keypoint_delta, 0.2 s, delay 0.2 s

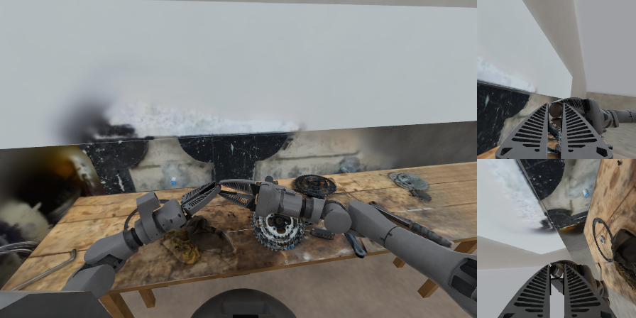R -50 385 480, -96 -10 25, -16 95 -25, 24. L -78 381 475, 82 -29 48, 46 -14 -88, 24. Base. Camera 570, 0 50 86, 100 0 0

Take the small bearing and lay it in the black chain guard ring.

R501500502503482504497518494 L502500498497501504503499494 B500500500
